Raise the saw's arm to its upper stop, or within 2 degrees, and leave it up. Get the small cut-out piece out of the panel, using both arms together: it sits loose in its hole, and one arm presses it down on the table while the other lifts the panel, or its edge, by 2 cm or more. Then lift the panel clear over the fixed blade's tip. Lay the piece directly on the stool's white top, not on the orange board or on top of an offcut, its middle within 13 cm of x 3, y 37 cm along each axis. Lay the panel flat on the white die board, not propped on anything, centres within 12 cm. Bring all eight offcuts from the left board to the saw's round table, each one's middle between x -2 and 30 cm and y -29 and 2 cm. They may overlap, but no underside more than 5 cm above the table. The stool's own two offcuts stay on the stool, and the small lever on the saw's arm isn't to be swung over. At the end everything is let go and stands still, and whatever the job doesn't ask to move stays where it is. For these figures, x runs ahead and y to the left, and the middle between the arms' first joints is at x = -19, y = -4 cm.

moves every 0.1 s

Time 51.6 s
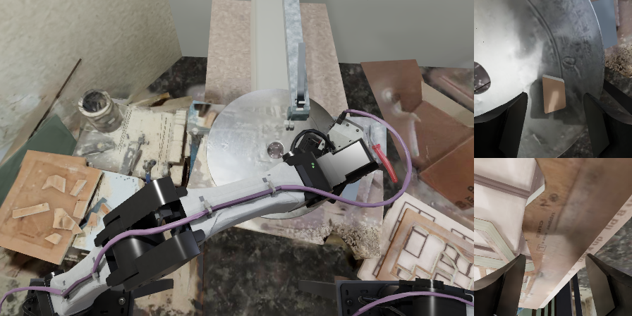C571 R650774225504600500477501403071 L544679302530583548585500448066

R497428498 L496516498
R508429496 L495517497
R511438496 L494518497
R500463497 L494516497
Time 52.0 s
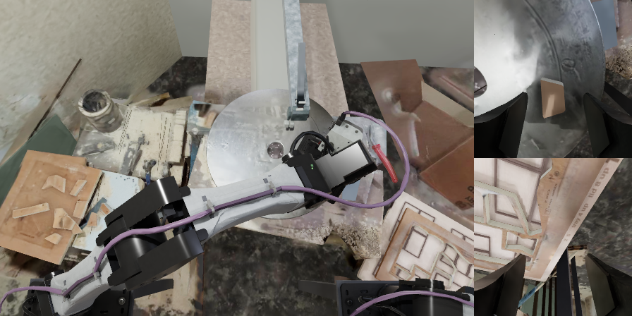C571 R653752225508600499477501403071 L544681302531582548585499448066

R486482499499501506500 L494513497
R481493500500501507500 L494511496
R483494500500501507500 L494511496
R486494500499501505500 L493511496
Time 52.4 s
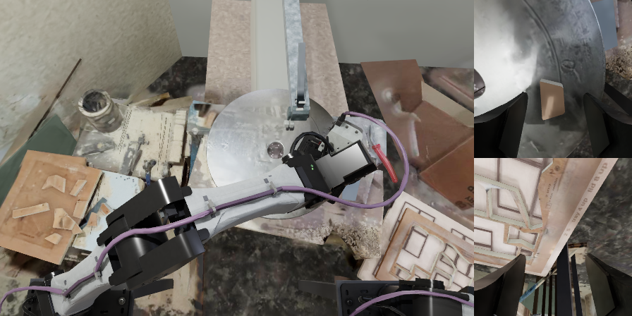C571 R652751225506600500477502403071 L544681302531582548585499448066

R488494500499500505500 L493511496
R489494499499500504500 L493511496
R489494498499501504500 L493511496
R489495498499501504500 L493511496
R489495499499500504500 L493511496
R489494499499500504500 L493511496
R489494499499500504500 L493511496
R489495499499500504500 L493511496
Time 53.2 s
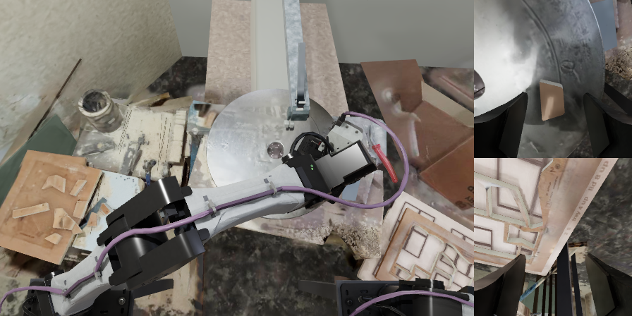C571 R652751225506600500477502403071 L545681302531582549585499447066

R489495499499500504500 L493511496
R489494499499500504500 L492510495498500503500
R489494498498500504500 L492510495498500503500
R489495499498500504500 L492510495498499503500
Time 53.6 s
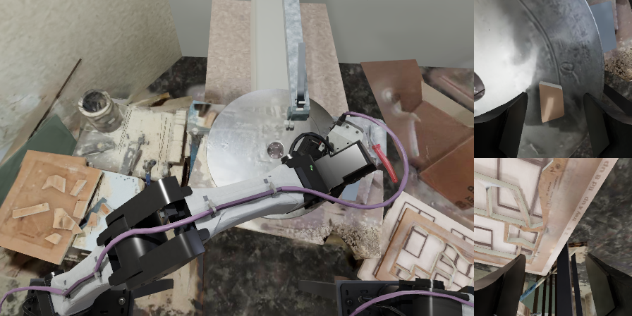C571 R652751225506600500477502403071 L545681303532581549585499447066

R489494498498501504500 L491510495498499503500
R489495498498501504500 L491510495498499503500
R489494498498501504500 L491510494498499503500
R489494497498501504500 L491511494497499504500
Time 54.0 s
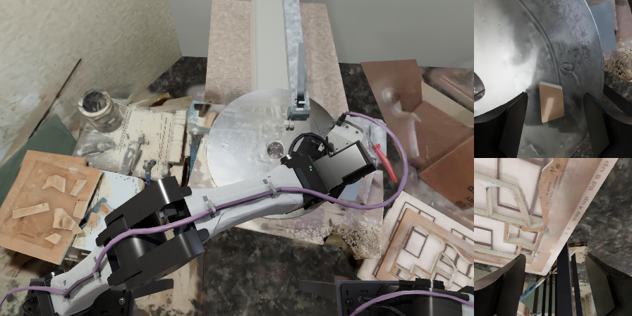C571 R652751225506600500477502403071 L545681303532581549585499447066

R489495498498501504500 L491511494497499504500
R489494498498501504500 L491510494497499504500
R490494498498501504500 L491511494497499504500
R490495497498501504500 L491511494497499504500
R490494497498501504500 L491510494497499504460
R490494497498501504500 L491510494497499504460
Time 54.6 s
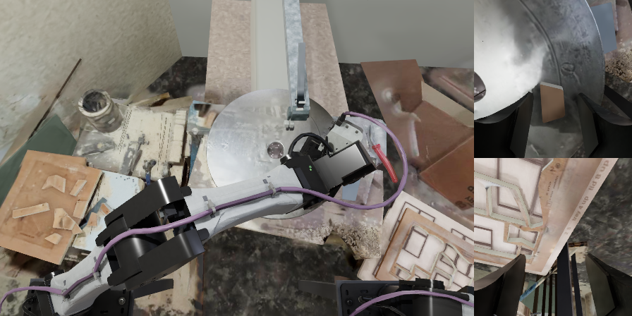C571 R652751225506600500477502403071 L545681303532581550585499447040

R490494498498501504500 L492510494497499504460
R490494498498501504500 L492510494497499504482
R490494498498501504500 L491510494497499504485
R490495497498501504500 L492510494497499504485
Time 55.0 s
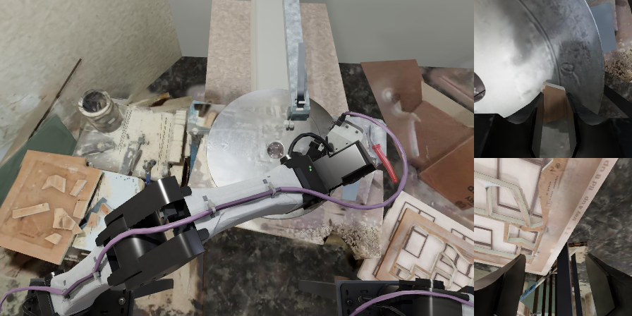C571 R651751225506600501477502403071 L545681303532581550585499447025

R490494497498501504500 L491510494497499504485
R491495497498501504500 L488493491497499504490
R492495497498500503500 L484476488497499504490
R493495497498500503500 L473456481497499504490
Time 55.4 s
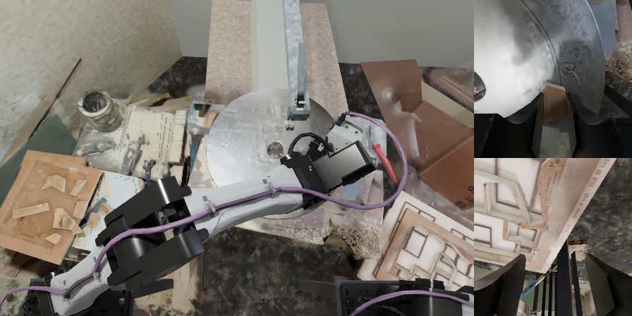C571 R651751225504600501477502403071 L543681302531582549585500447025

R494495497498501503500 L463435474497499503490
R494495497498501502500 L445431465
R494495497 L436432461501499496490
R495495497 L423451465501494495490
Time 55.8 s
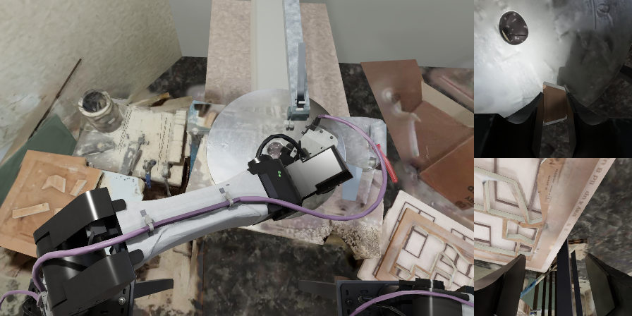C571 R650751225504600501477502403071 L523669293525585546585504447025

R496495497 L423467473502490495490
R497495496 L424481490503484494490
R497495496 L423488504504479493490
R497495496 L421491517506475493490
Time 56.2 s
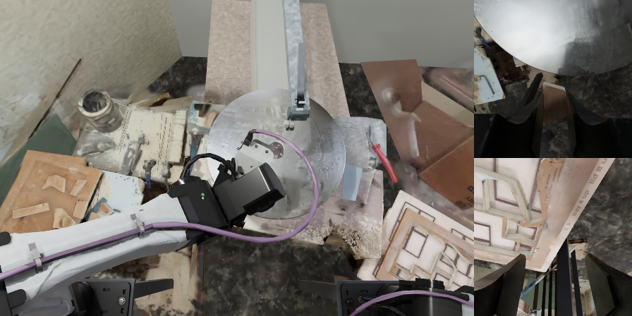C571 R650751225504600501477502403071 L495668286518587546590504457025

R497495497 L421492523507474493490
R497495497 L424499524508475493490
R499495497 L425506524508475494490
R500494497 L429517526508478495490
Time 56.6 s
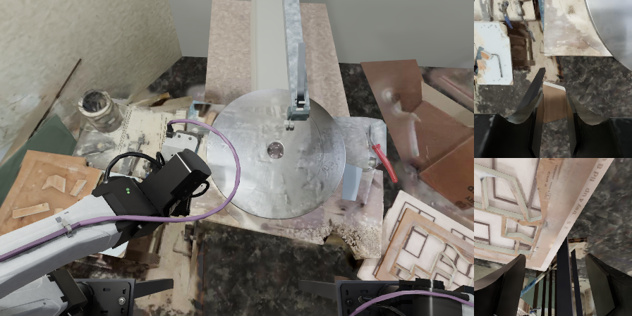C571 R649751226503600501477502403071 L466675291505587549599503483025

R500495497 L434523528508481496490
R500494497 L441532530509485496490
R500495497 L449537533509488495490
R500495498 L456543537510491495490
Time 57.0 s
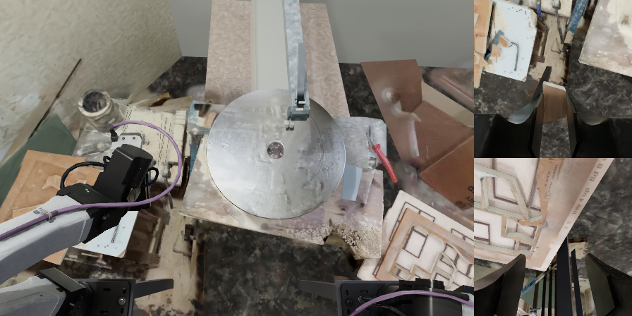C571 R649751226503600501477502403071 L441691295492587548600505507025

R500495498 L459547541510492495490
R501494497 L461546545512493495490
R501494497 L460545552515493496490
R500495497 L460546555516493497490
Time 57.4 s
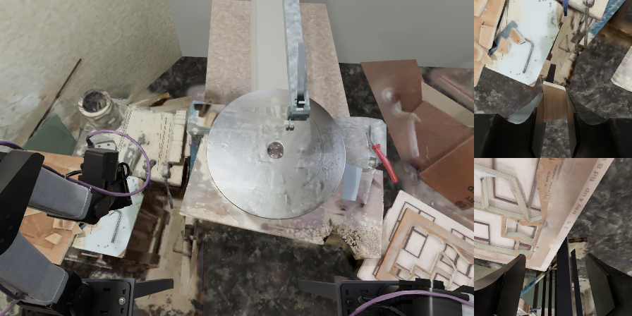C571 R649751226503600501477502403071 L423713297485590541597506523025

R501494497 L460548556517492498490
R500494497 L465550561518493499490
R500495497 L467554560518494500490
R501494498 L473558551516497500490
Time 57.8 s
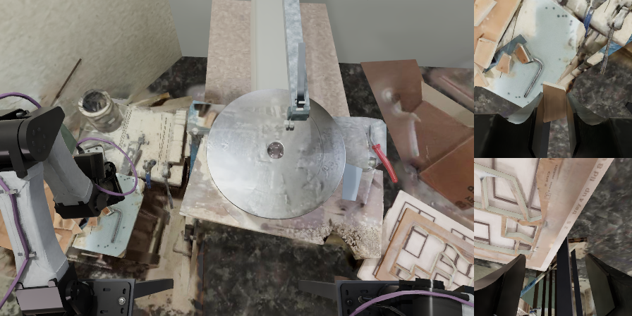C571 R649751226503600501477502403071 L411736305481588543594503534025

R501495498 L478562541514500501490
R501495497 L485562532511502501490
R501494497 L491562527510503501490
R501494497 L494548525509503501490
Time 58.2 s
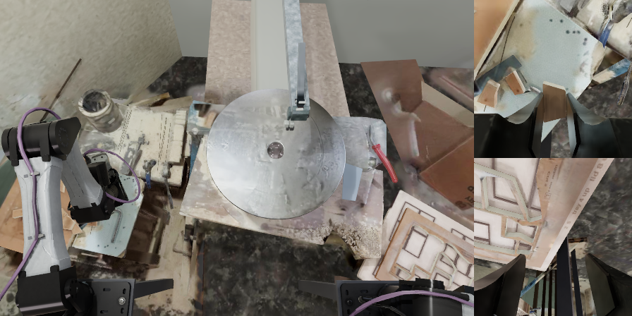C571 R649751226503600501477502403071 L406761309481586547593502535025

R501495497 L496537522508503501490
R501495497 L496521521507502501490
R501495497 L497514519506501500490
R501494497 L498509516505501500490
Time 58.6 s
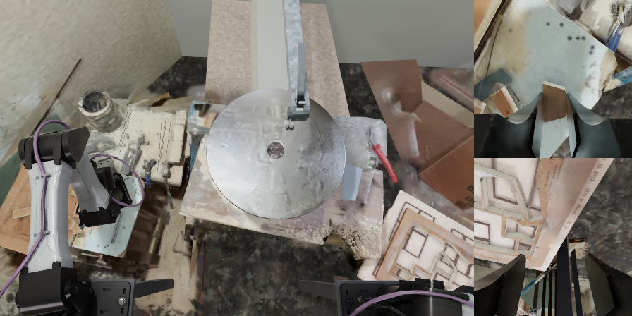C571 R649751226503600501477502403071 L406771310481585549594501534025

R501495497 L498506515504501500490
R500495498 L499504513504501500490
R500495498 L499503512504501500490
R500495498 L498502512503501500490
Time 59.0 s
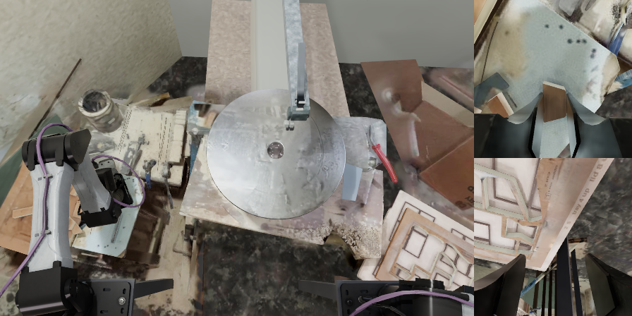C571 R649750226503600501477502403071 L406773311481584550594501534025

R500495497 L498502512503501500490
R500495497 L498502513503501500490
R500495497 L499503511
R500495498 L499502509
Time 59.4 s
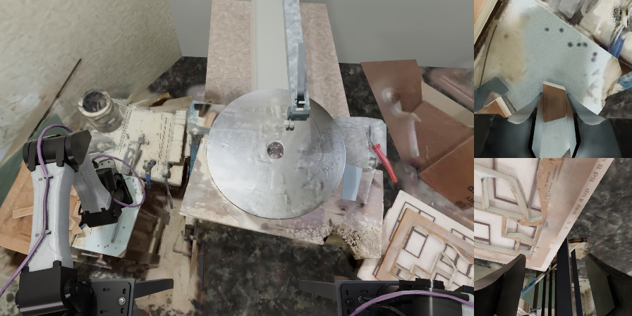C571 R649750226503600501477502403071 L405774312481584551594500534025

R500495498 L499501509
R500496498 L500501509
R498497498 L500501509
R498498498 L500501509
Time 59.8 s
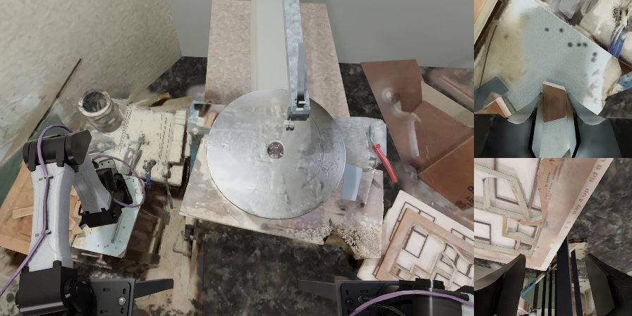C571 R649750226503600501477502403071 L405774312481584551594500534025

R498498498 L499501509
R499498497 L499501509
R499498497 L500501508
R500498497 L500501505
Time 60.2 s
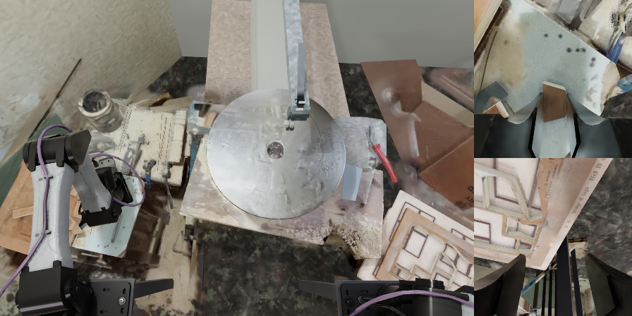C571 R649750226503600501477502403071 L405774313481583552594500534025

R500498498 L501501503
R500498498 L501501503
R500498498 L501501503
R500498497 L501501503
R500498497 L501501503
R500499498 L501501503
R499499498 L501501503
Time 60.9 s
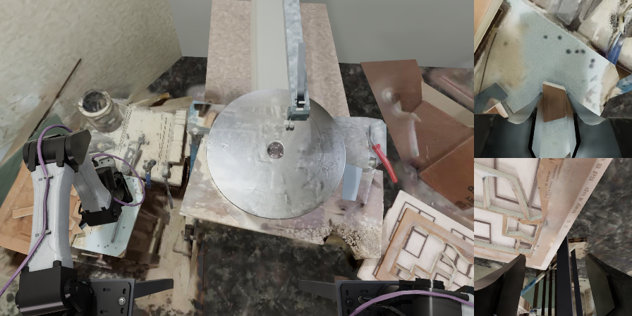C571 R649749226503600501477502403071 L405774314481583553594500534025

R499499498 L501501502
R499499498 L501501499
R499499498 L501501497
R499499498 L501501497
R499500498 L501501497
R500499498 L501501497
R500499498 L501501497
R500499498 L501501497
R500500498 L501501497
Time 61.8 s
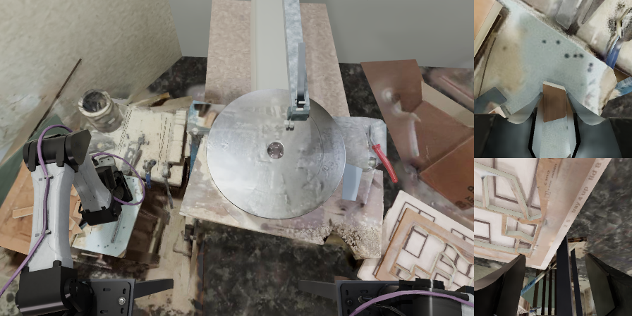C571 R649749225503600501477501403071 L405774315481582554594500534025

R500500498 L500501498499500500518
L500501499499500500518
L500486499499500500515
L501471500
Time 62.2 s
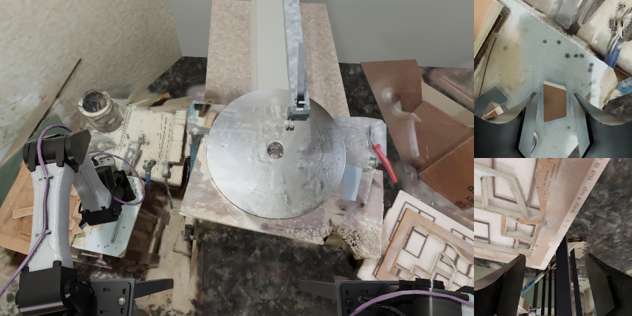C571 R649749225503600500477501403071 L405774313481583552594500534042

L498447503
L493425515503500501500
L472421531507492501539
L454428535507483501539
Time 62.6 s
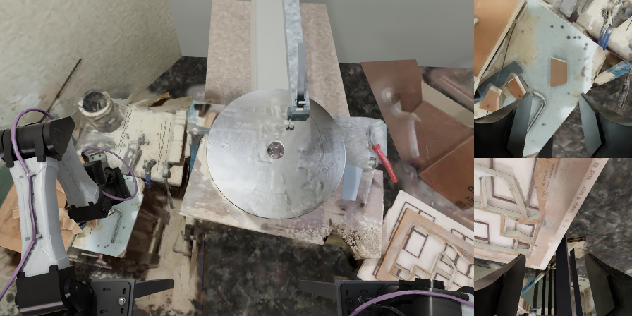C571 R649749225503600500476500403071 L403756312481586548593500536068

L435451526503474500524
L428470514499469498500
L426483506496466496500
L424485508496464496500
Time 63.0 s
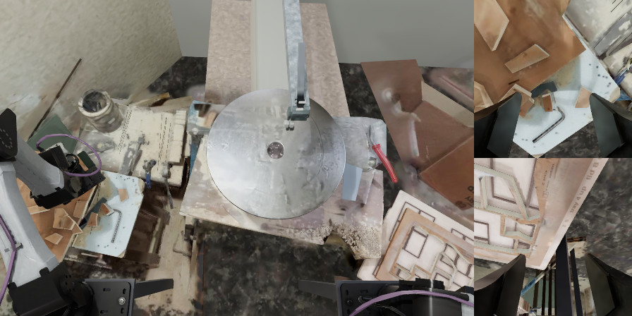C571 R649749225503600500476500403071 L382749316472587540579497562081

L421482511496463497500
L419479512496462499500
L429489510496466500500
L442501504496470500500
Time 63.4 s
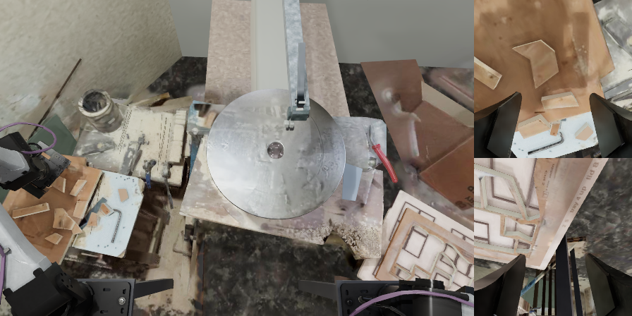C571 R649749225503600500476500403071 L358747322463589528554496584081

L466516497496480500500
L486533488494487499500
L499529483494492499500
L499516488496494501500
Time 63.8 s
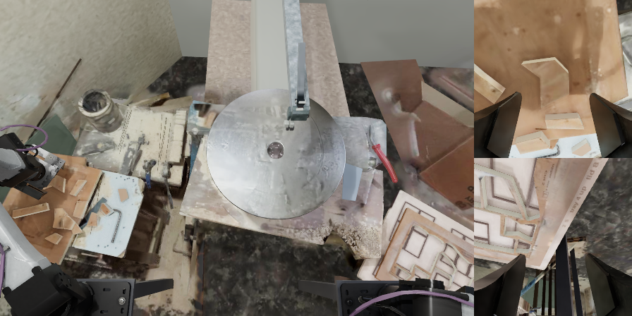C571 R649749225503600500476500403071 L354756320465592520546499589081

L491499498499494504500
L486493505501495505500
L486493505501495505500
L486493505501495505500
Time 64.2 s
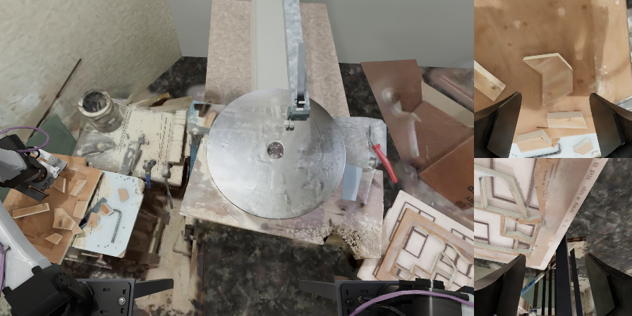C571 R649749225503600500476500403071 L355756319465592519546499589081

L486493504501495505500
L487493504501495505500
L487493504501495505500
L487493504501495505500
L487493504501495505500
L487493504501495505500
L487493504501495506500
L488494504501496505500
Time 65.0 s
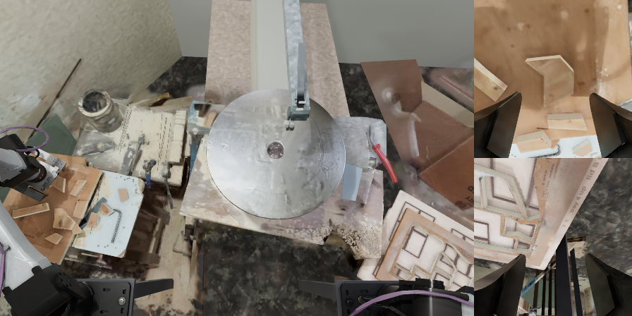C571 R649749225503600500476500403071 L354756319464592518544500590081

L490494504501497504500
L491494505502498503500
L492495505502498503500
L492495505502498503500
L492495505502498503500
L492495505502499503500
L492495505502499503500
L492495505502499503500
L492495505502499503500
L492495505502499503500
L493495505502499503500
L494498505502498503500
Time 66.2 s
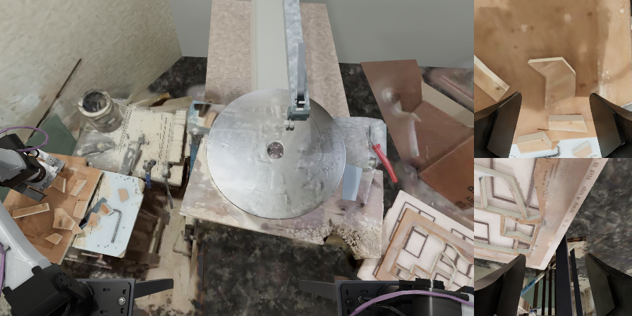C571 R649749225503600500476500403071 L353756319463591517542501591081

L495501506502497503500
L496505506502498502500
L498508505502498502500
L501516501
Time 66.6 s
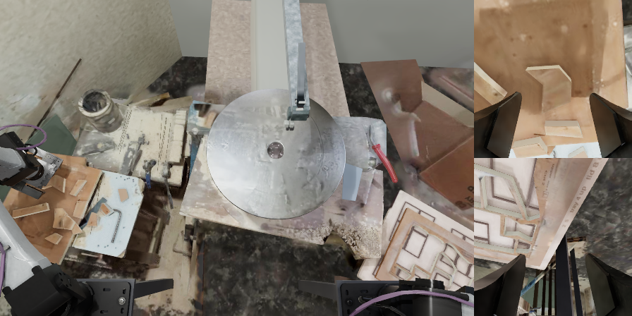C571 R649749225503600500476500403071 L351755321461590518541500591081

L504522498
L503522498
L503517499
L501512501
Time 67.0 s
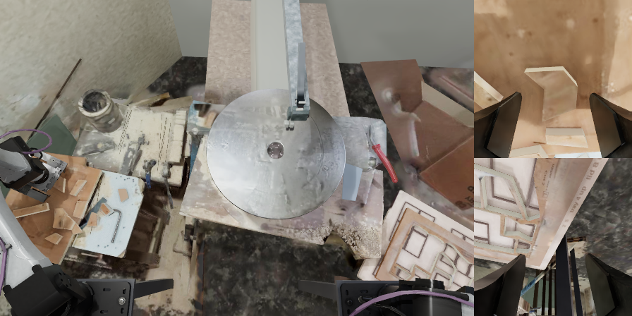C571 R649749225503600500476500403071 L352761319461591516540500592081

L500509503
L500509503
L501510501
L502509500
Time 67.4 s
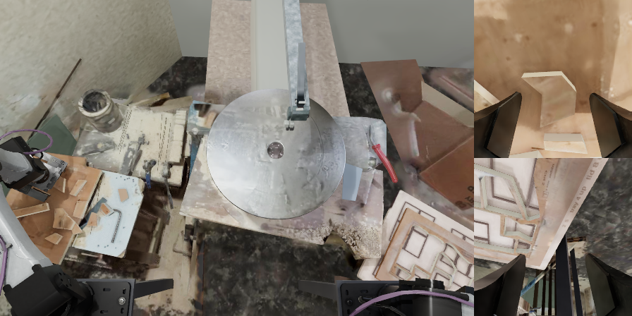C571 R649749225503600500476500403071 L352763320461590517540500592081

L502507499
L502506500
L502506499
L502506499
L502506499
L503506499
L503506499
L503506499
L503506499500500501460
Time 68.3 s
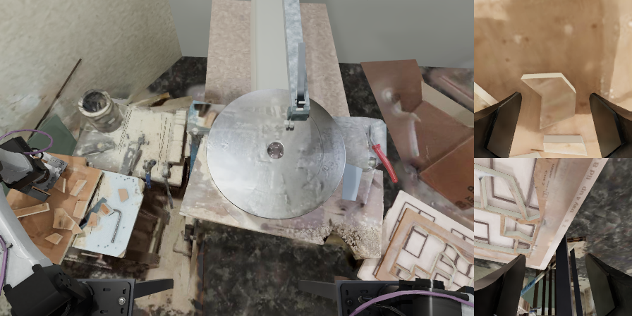C571 R649749225503600500476500403071 L352763320460590517539500592073

L503506499500500501460
L503506498500500500460
L503506497499500500483
L503506498499500500487
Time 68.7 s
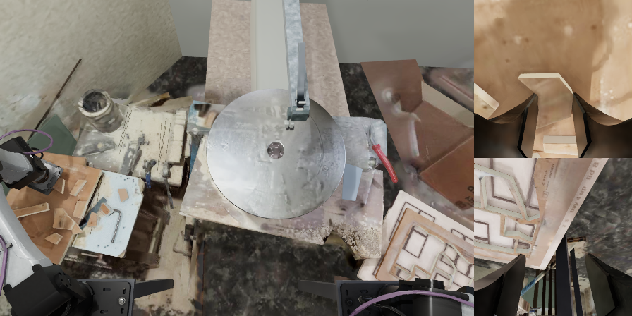C571 R649749225503600500476500403071 L351763321460590518539500592039

L504506498499501500487
L504506498499501500487
L502501500
L499496503
L498479504
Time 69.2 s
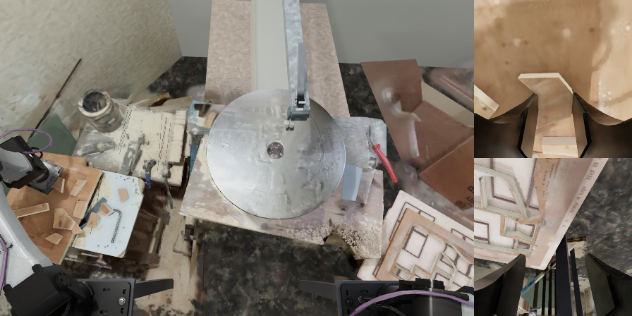C571 R649749225503600500476500403071 L351763321460590518539500592038

L498462504
L507436505499504500490
L512413511501507502490
L531411516503517502490
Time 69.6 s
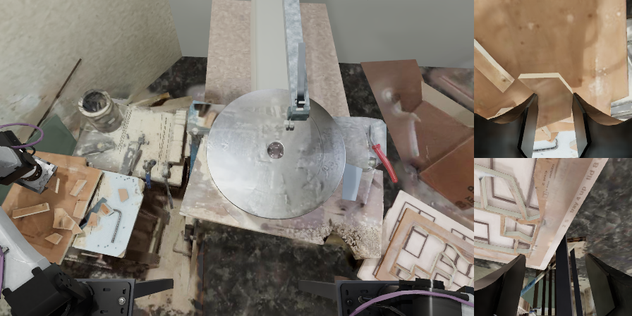C571 R649749225503600500476500403071 L353747319461591516540501592038

L552421518503526502490
L573436513501533501490
L581445511500536499490
L579444512502536499490
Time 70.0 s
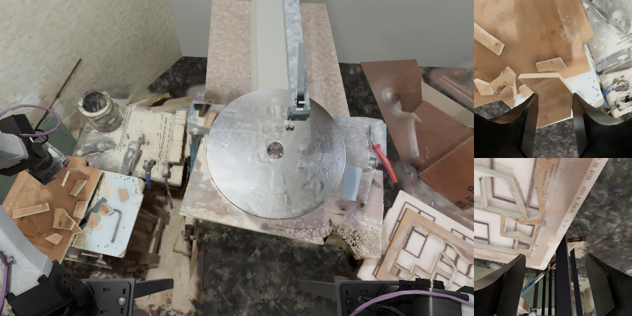C571 R649749225503600500476500403071 L371729320465591523560503580038

L575440515504536500490
L577439513503536499490
L579441508502536498490
L581445503500536498490
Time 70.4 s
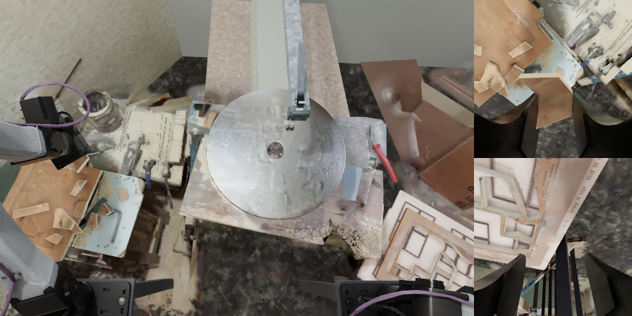C571 R649749225503600500476500403071 L396708326475589539585501552038

L582447496498536498490
L583449494497536498490
L582450491496536498490
L581450489495536498490
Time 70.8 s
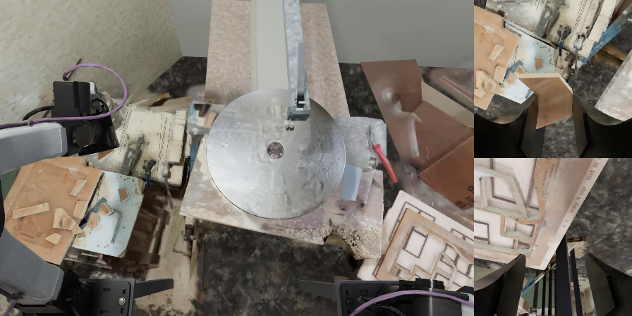C571 R649749225503600500476500403071 L421692327489589545598502520038

L580446493496536498490
L581443496497536498490
L581442495498536498490
L582446493497537498490
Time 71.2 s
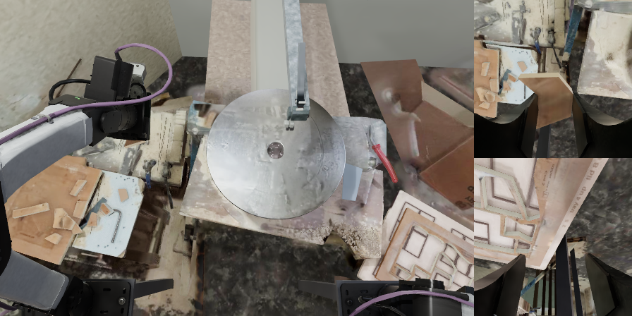C571 R649749225503600500476500403071 L446676329505589546599502486038

L582450490497539499490
L584458491497534499490
L587468490496529500490
L588492490494519501490
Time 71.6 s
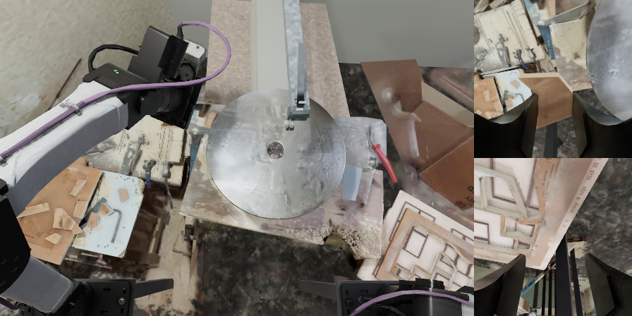C571 R649749225503600500476500403071 L474661331520587545590502457038

L587509490493512501490
L563533490493505501490
L541547493495501501490
L517547496497498501490
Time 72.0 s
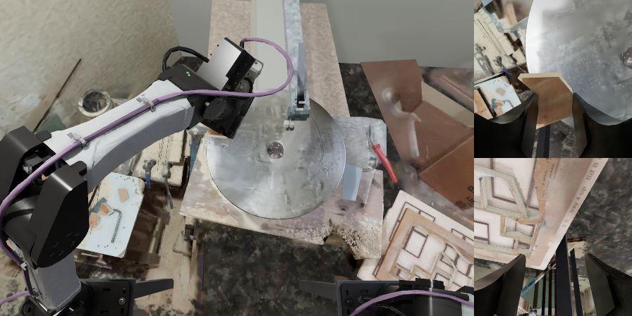C571 R649749225503600500476500403071 L494670328522590536586500448038

L509540502
L505528502
L505520502
L505516502
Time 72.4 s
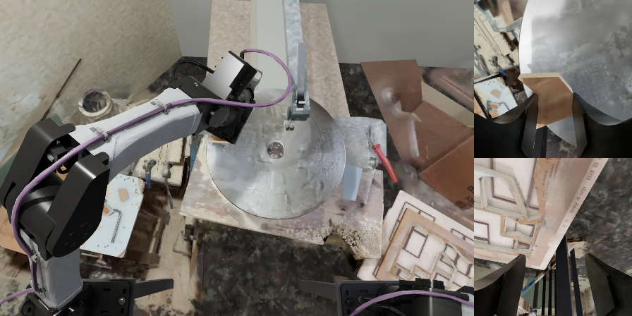C571 R649749225503600500476500403071 L495678329521591537587500450038

L505515501
L503516499
L502517498
L502515498
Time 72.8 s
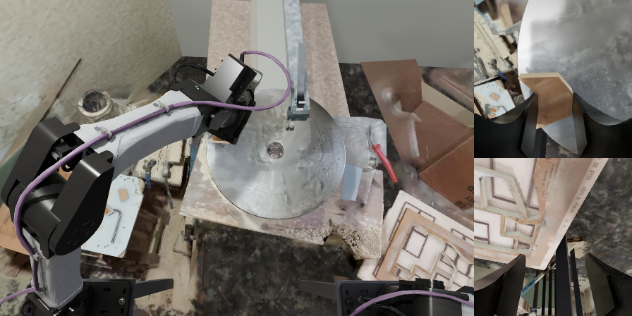C571 R649749225503600500476500403071 L495680329522590538587500450038

L502512498
L502510498
L502509498
L501509497
L501509497
L501509497
L501509497
L501509497
L501509497
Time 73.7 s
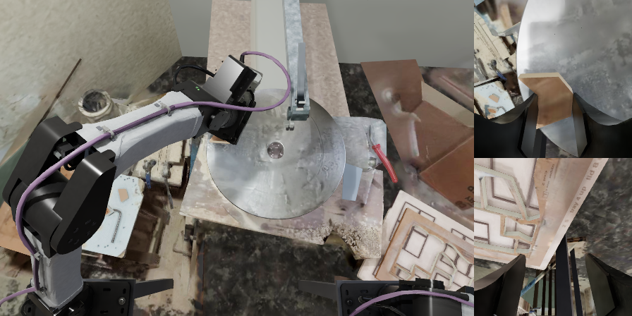C571 R649749225503600500476500403071 L495680330522590538587499450038

L501509497
L501508497
L501506498
L501503498
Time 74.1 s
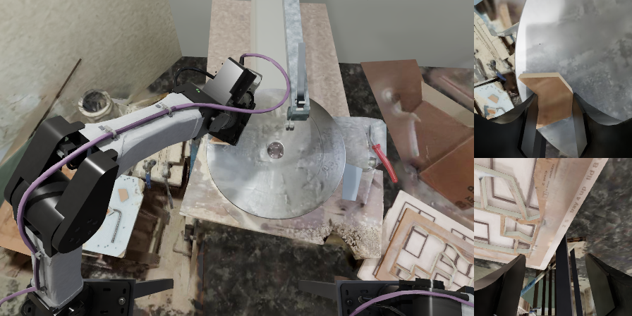C571 R649749225503600500476500403071 L495682329522590538587499450038

L501503498
L501504497
L501503497
L501503497
L500503497
L500504497
L501503497
L500504497
L500504497
L500504497
L500504497
L500503498499501501518
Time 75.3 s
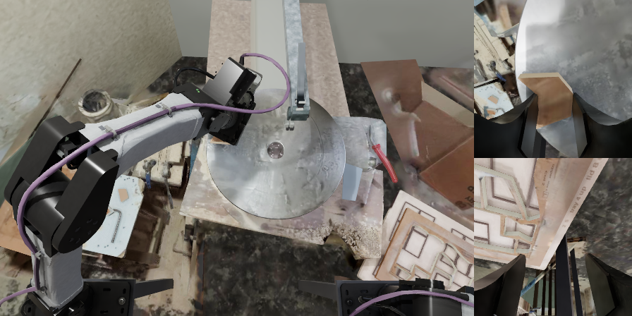C571 R649749225503600500476500403071 L496682330523590538587499450039

L500503499499501501518
L500486499499501501515
L500468498
L490443497
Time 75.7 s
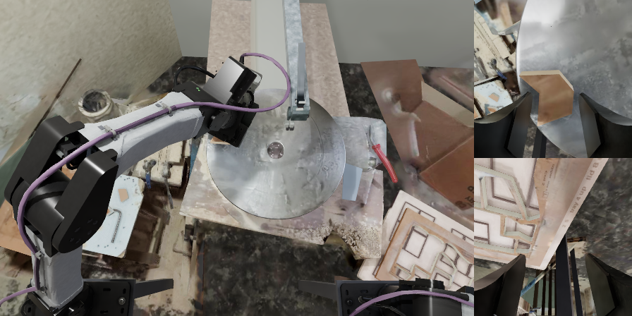C571 R649749225503600500476500403071 L495680329521590537587500451055

L482420497
L454430493
L429445490502502498500
L411475485502495498506
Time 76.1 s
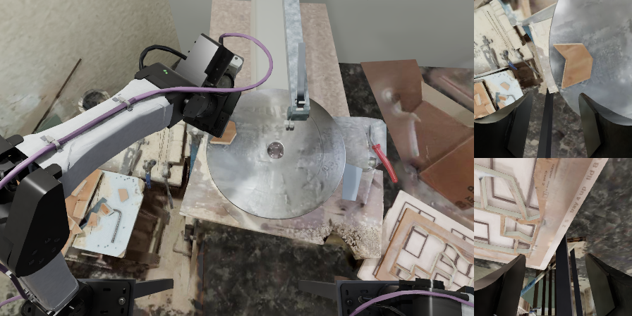C571 R649749225503600500476500403071 L480666328518590539589501454056

L409500481500489499506
L421514482501479497500
L429515488505471496500
L431515494508464495500
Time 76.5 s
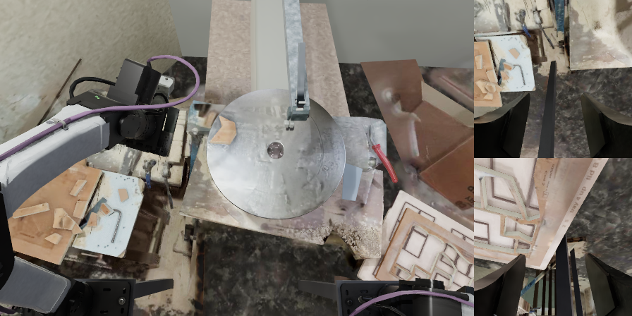C571 R649749225503600500476500403071 L451677318506594534597502477061

L430515499510460496500
L428518501511458498500
L427521502511457499500
L426522501511457500500
